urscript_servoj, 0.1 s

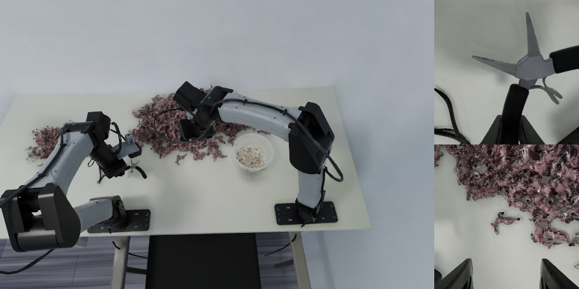R joints 55 108 91 -51 -9 38, 236 67 129, 9 39 -92, 33 -88 -34, 52. L joints 3 65 41 -67 3 53, 153 309 66, -2 -5 -100, -77 -64 5, 13. Camera -179 -17 837, 48 -1 -88, -4 -100 -1
servoj([0.9531, 1.8829, 1.5941, -0.8948, -0.1486, 0.6656]) # right
rq_move(121) # right
servoj([0.0481, 1.1415, 0.7215, -1.1749, 0.0509, 0.9246]) # left
rq_move(222) # left

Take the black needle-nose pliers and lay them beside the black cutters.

servoj([0.9777, 2.0249, 1.6913, -1.1025, -0.1102, 0.9633]) # right
rq_move(122) # right
servoj([0.0468, 1.1795, 0.6315, -1.0310, -0.0047, 0.8778]) # left
rq_move(255) # left
